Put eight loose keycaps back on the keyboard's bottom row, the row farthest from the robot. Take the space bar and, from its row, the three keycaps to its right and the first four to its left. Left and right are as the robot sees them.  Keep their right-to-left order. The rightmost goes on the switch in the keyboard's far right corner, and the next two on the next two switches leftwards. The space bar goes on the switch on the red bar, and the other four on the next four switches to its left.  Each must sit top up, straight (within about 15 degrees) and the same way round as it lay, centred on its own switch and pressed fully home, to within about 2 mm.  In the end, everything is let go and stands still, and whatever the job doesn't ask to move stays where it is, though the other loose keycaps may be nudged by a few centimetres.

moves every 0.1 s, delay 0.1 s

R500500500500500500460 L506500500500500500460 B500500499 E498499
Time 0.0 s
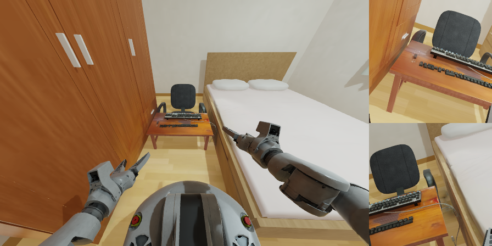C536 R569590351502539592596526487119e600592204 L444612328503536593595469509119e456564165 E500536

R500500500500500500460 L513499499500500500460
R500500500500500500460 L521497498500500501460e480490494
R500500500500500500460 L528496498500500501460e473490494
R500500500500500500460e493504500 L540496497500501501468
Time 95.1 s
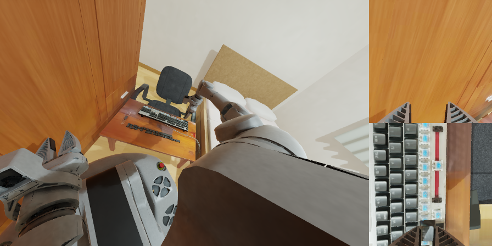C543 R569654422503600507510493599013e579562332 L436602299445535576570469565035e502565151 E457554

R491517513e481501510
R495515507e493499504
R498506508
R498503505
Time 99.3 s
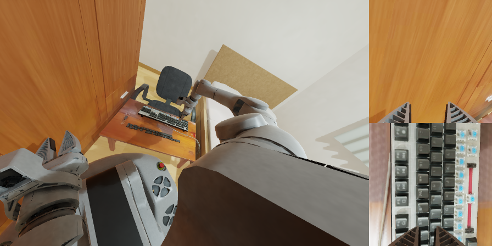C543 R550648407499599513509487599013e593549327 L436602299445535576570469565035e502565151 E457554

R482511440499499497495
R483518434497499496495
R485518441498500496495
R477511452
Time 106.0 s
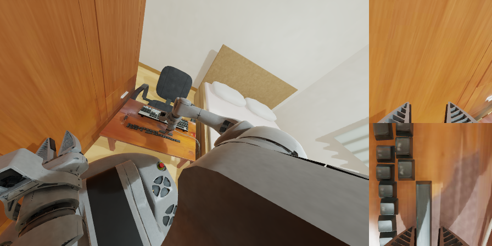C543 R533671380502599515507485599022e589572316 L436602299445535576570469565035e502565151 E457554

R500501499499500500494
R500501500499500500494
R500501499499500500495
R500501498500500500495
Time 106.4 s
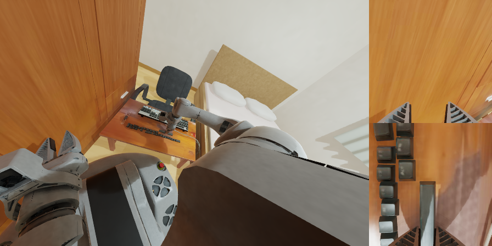C543 R533671380502599514507485599014e589573316 L436602299445535576570469565035e502565151 E457554

R500501498500500500495
R501501499500500500495
R501501500500500500507
hold
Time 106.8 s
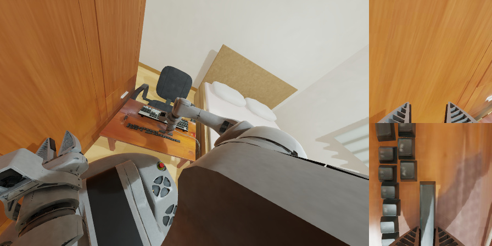C543 R532671380502599515507485599013e589573316 L436602299445535576570469565035e502565151 E457554

hold
hold
R501494500
R501487501
R501473503
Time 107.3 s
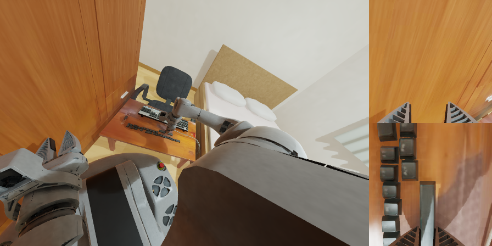C543 R532669379501599514507486599013e590571317 L436602299445535576570469565035e502565151 E457554

R501464504499501500500
R504456513
R506451522499501500500
R513462537
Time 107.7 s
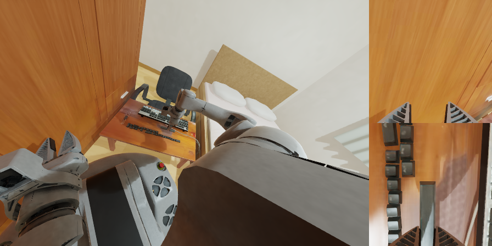C543 R534654382502599511508489599013e591564322 L436602299445535576570469565035e502565151 E457554

R517474549500501500500
R519488552499502500500
R518492557
R514495556500501501500
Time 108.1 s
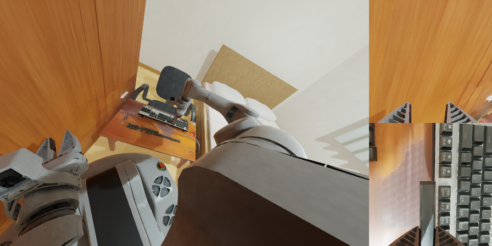C543 R542649400503600509509491599013e587559328 L436602299445535576570469565035e502565151 E457554

R513498553
R508498548500501502500e472499520
R506500542e471497520
R501496540
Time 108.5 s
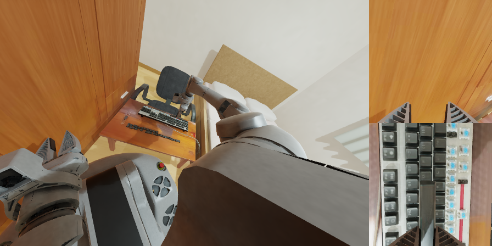C543 R549650416503600506511493599013e577560334 L436602299445535576570469565035e502565151 E457554

R500500533
R498503521
R497503515e482494511
R497501508e490494508
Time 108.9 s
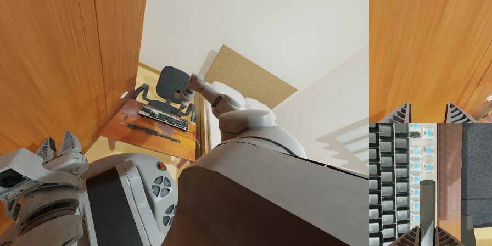C543 R550652424502600506511493599013e569560338 L436602299445535576570469565035e502565151 E457554

R497494509
R498497505
R499498504
R499498504
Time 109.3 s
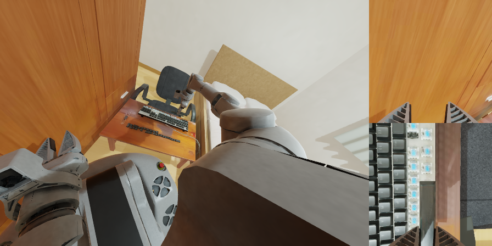C543 R549651426502600507511493599013e568559339 L436602299445535576570469565035e502565151 E457554

R499498504
R499499503
hold
hold
hold
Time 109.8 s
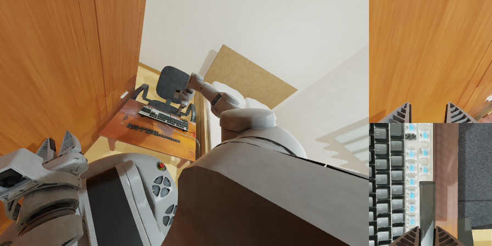C543 R549651427502600508511492599013e569558339 L436602299445535576570469565035e502565151 E457554

Re503487505
Re508473509
R501492506e507464511
R499489509e503462512
R495485514503502503500e500459512
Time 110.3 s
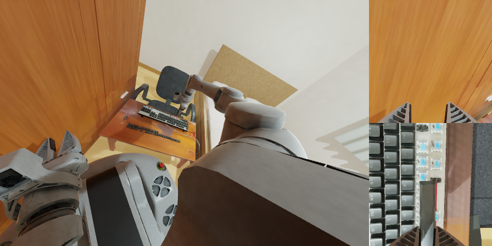C543 R550655423505600504508496600013e570551341 L436602299445535576570469565035e502565151 E457554

R495484517504503504500e498455512
R493485515503503504500e495448514
R495484517504504504500e491440515
R499482519505504504500e489434516
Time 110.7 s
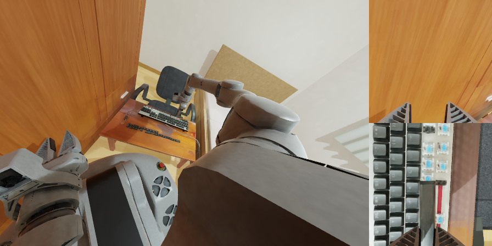C543 R548656421505600502506498600013e569545344 L436602299445535576570469565035e502565151 E457554

R504479523506505504500e491439514
R509475527507506503500e494444512
R513471531508507503500e497449509
R515469534509508502500e499455507
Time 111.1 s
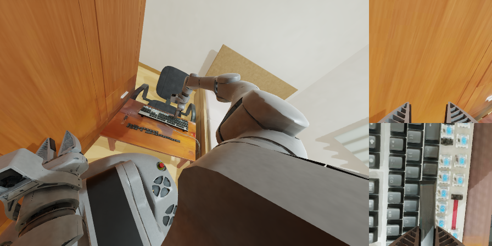C543 R545659418504600499503501600013e567540346 L436602299445535576570469565035e502565151 E457554

R516469535509508503500e502461505
R514470534509508503500
R511474531508508503500
R510482521506507503500e506482500
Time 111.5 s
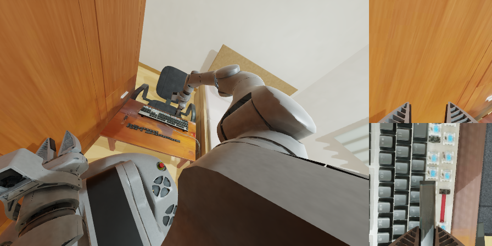C543 R546654423504600503505497600013e566534347 L436602299445535576570469565035e502565151 E457554

R511487515505507503500e506483500
R507485518506507503500
R508485518505507503500
R511486516505507503500
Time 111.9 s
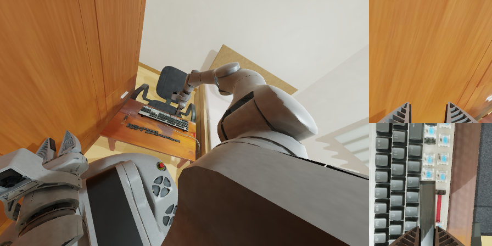C543 R547654424503600504506496600013e566532347 L436602299445535576570469565035e502565151 E457554

R508489511503505502500
R505494505502503502500
R504497503
R502499501
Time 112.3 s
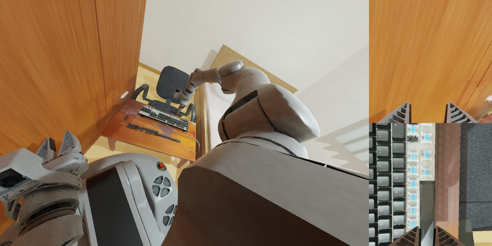C543 R548651427501600507510493599013e567530347 L436602299445535576570469565035e502565151 E457554

hold
hold
R501507501
R501513501
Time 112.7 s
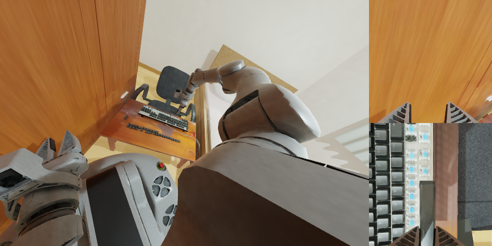C543 R549651427501600508511492599013e567531347 L436602299445535576570469565035e502565151 E457554

R501520501
R500522501499501500500
R501519500
R501516497
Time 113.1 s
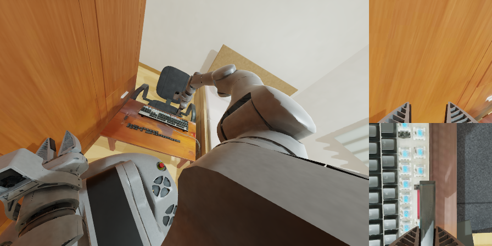C543 R549658428501600507512492599013e564535347 L436602299445535576570469565035e502565151 E457554

R499509497
R499504498
R498502498
R497501498
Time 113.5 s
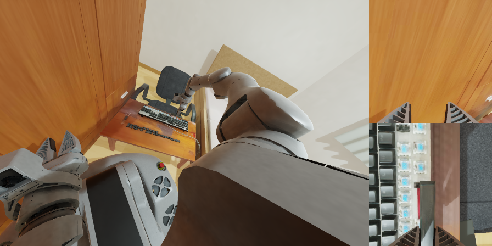C543 R550660428502600507511493599013e563538347 L436602299445535576570469565035e502565151 E457554

R497501498
R498501499
R499501499
hold
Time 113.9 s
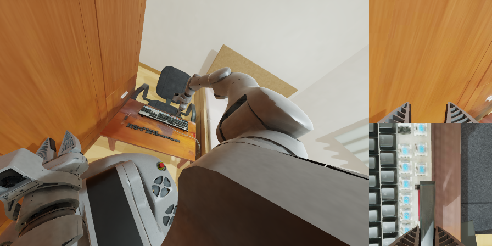C543 R549660428501600507511493599013e563538347 L436602299445535576570469565035e502565151 E457554

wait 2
R499502498501501499500
R499503497501503499500
R501503499
R504503501
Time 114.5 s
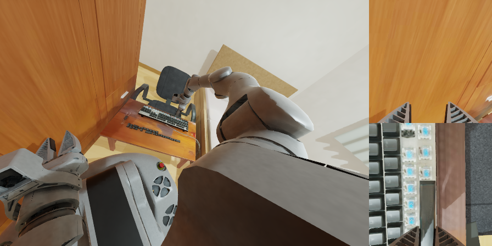C543 R548661426502600507514493599013e563537347 L436602299445535576570469565035e502565151 E457554

R503504501
R502504500
R501504500
R500505499
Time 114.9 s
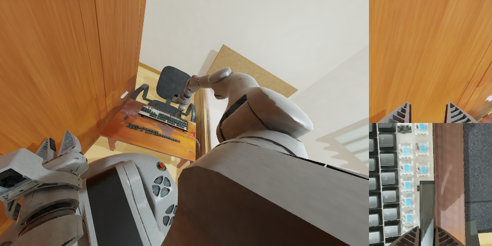C543 R549662427502600508514492599013e563538347 L436602299445535576570469565035e502565151 E457554

R500505498
R500505499
R499505499
R499505498
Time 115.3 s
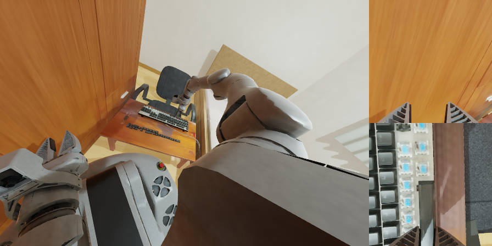C543 R549664427503600508514492599013e563539347 L436602299445535576570469565035e502565151 E457554

R499504498
R499504499
R499504499
R499503499
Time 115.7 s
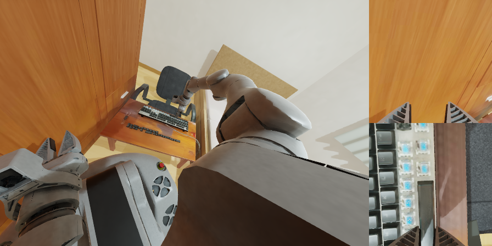C543 R549665427503600508514492599013e563540347 L436602299445535576570469565035e502565151 E457554

R500503499
R500503499
R500503499
R500503499
R500503499
R500503499
R500500500
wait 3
R500500500500500500514
R500500500500500500506
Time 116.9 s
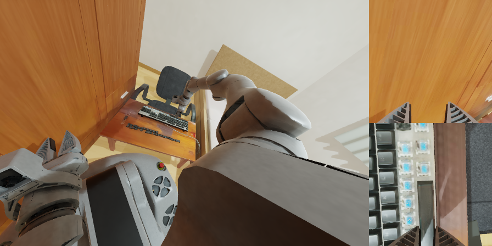C543 R549665427502600507514492599017e562540347 L436602299445535576570469565035e502565151 E457554

R501493501
R501486501
R500475496
R496468491
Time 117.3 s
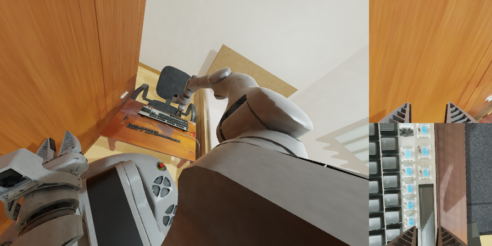C543 R548661425502600507514493599019e565535347 L436602299445535576570469565035e502565151 E457554

R484471479502499500500
R477478468503498500500
R472484459502498500495
R472487459503498500495
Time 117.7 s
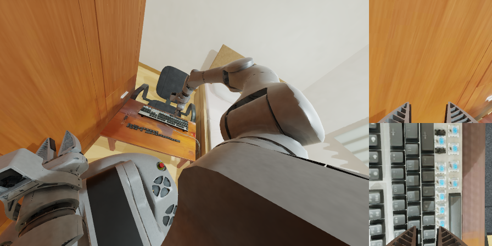C543 R540652413502600509511491599017e573524345 L436602299445535576570469565035e502565151 E457554

R472492457502498500494
R473495456501498500495
R474498456502498500495
R473498456502498500495
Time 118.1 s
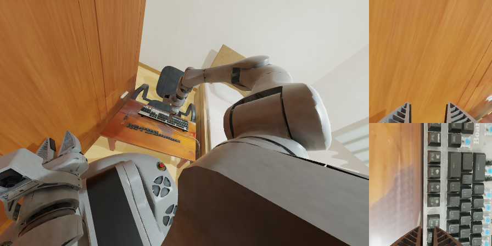C543 R528651395502599511509488599007e577521343 L436602299445535576570469565035e502565151 E457554

R473501457501498500495
R475505459502498499500
R483517466
R490525473501498499500
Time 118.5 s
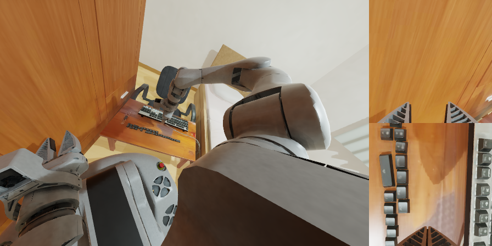C543 R517652380501599514507486599000e576522343 L436602299445535576570469565035e502565151 E457554

R497528485
R498527492
R500521499
R501516500
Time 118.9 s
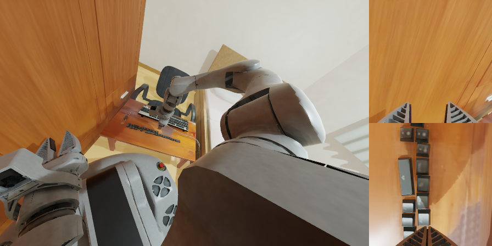C543 R516662375501599514506486599000e574526344 L436602299445535576570469565035e502565151 E457554

R501508501
R500503501
R500500502
R500500502
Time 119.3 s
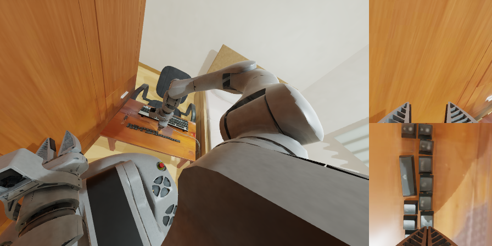C543 R516664375501599514506486599000e572527345 L436602299445535576570469565035e502565151 E457554

R500500502
R500500502
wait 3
R498504502
R497508502
R498508500
R499508498499501499500
R498509499
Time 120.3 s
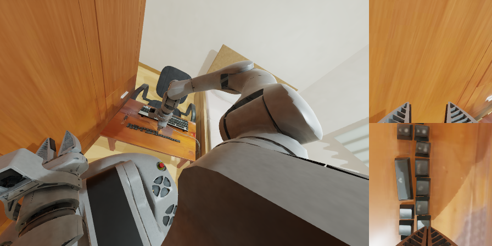C543 R515666376502599514506486599000e571528345 L436602299445535576570469565035e502565151 E457554

R499507500
R500506498
R499506498
R500507498
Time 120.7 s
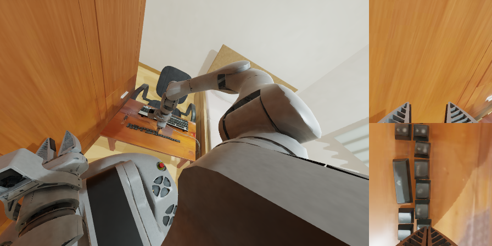C543 R515669377502599514507486599000e569529346 L436602299445535576570469565035e502565151 E457554

R500506499
R500504501
R500502502
R501501503
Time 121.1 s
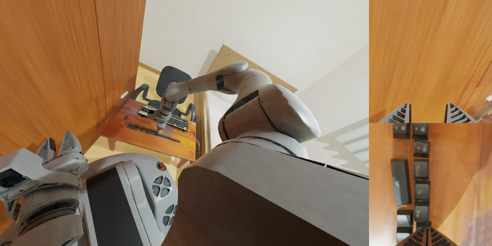C543 R515670377502599514507486599000e569530346 L436602299445535576570469565035e502565151 E457554

R501501505
R502501507
R502501507
R503501507
